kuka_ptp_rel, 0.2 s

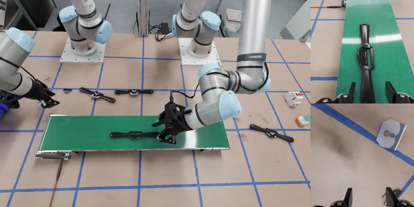R joints 65 -80 121 -115 -90 34, 406 -420 52, -27 12 -96, -84 -52 17, 50. L joints -90 -116 -101 -51 48 89, 594 52 117, -2 -67 -75, -100 2 1, 46. Camera 808 13 706, -50 7 -86, 3 100 6

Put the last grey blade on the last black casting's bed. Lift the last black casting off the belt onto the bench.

R: PTP_REL {A1 -2.78, A2 -0.70, A3 2.35, A4 -5.94, A5 0.53, A6 -20.21}
L: GRIP(46.4)
